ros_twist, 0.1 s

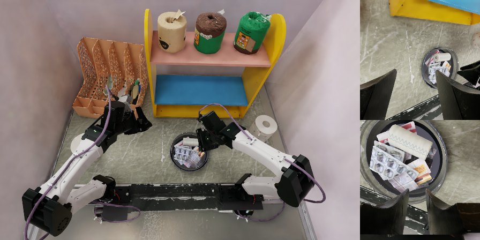R 189 -126 103, 32 29 -90, 32 -93 -18, 29. L 257 145 195, 67 -45 -59, -11 -85 51, 68. Camera -175 24 944, 52 -5 -85, -2 -100 4

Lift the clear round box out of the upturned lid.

right_twist: {linear: {x: -0.021, y: -0.017, z: -0.001}, angular: {x: -0.07, y: 0.10, z: -0.30}}
right_gripper: {position: 0.028}
left_twist: {linear: {x: 0.000, y: 0.000, z: 0.000}, angular: {x: 0.00, y: 0.00, z: 0.00}}
left_gripper: {position: 0.067}
